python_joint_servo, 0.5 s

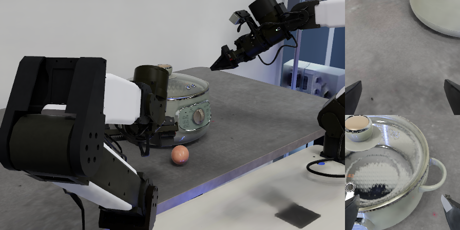R joints 24 51 43 -25 2 3, 288 -185 195, 76 30 -58, 35 -94 -3, 81. L joints -53 39 18 -16 -26 -14, 209 157 100, 75 -30 -58, -39 -92 -4, 82. Camera -471 596 457, 73 -59 -35, -63 -78 0
right.servo_j([0.424, 0.883, 0.750, -0.436, 0.040, 0.046])
right.gripper.move(0.081)
left.servo_j([-0.927, 0.686, 0.315, -0.273, -0.453, -0.243])
left.gripper.move(0.082)

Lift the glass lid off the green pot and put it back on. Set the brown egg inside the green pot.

right.servo_j([0.554, 1.417, 1.396, -0.798, 0.025, 0.006])
right.gripper.move(0.078)
left.servo_j([-1.117, 1.216, 0.698, -0.439, -0.321, -0.355])
left.gripper.move(0.080)
